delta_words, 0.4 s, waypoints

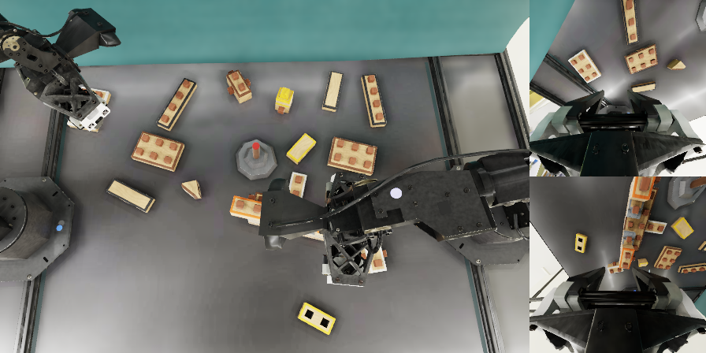R 124 549 73, 5 100 -1, 9 0 100, 60. L -314 558 292, 0 100 2, 78 1 -63, 50. Camera 704, 1 96 29, 100 -1 0

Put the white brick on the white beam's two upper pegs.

R right 97 down 30 near 39 ccw 12 tipleft 2 open 1 L right 1 tipaway 0 open 1
